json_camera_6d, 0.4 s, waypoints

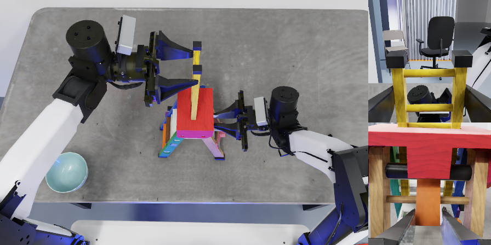R 78 -4 743, -99 3 10, 1 -91 41, 22. L 15 -104 530, 100 2 0, -2 90 -43, 61. Camera 839, 0 -41 -91
{"right": {"position": [0.078, -0.004, 0.743], "rotation": [-0.099, -0.411, -0.906, 0.013, -0.911, 0.412], "gripper": 0.022}, "left": {"position": [0.015, -0.104, 0.530], "rotation": [0.004, -0.428, -0.904, -0.018, 0.904, -0.428], "gripper": 0.061}}

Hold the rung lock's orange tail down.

{"right": {"position": [0.078, -0.003, 0.743], "rotation": [-0.096, -0.407, -0.908, 0.005, -0.913, 0.409], "gripper": 0.000}, "left": {"position": [0.012, -0.095, 0.537], "rotation": [-0.004, -0.408, -0.913, -0.031, 0.913, -0.408], "gripper": 0.020}}
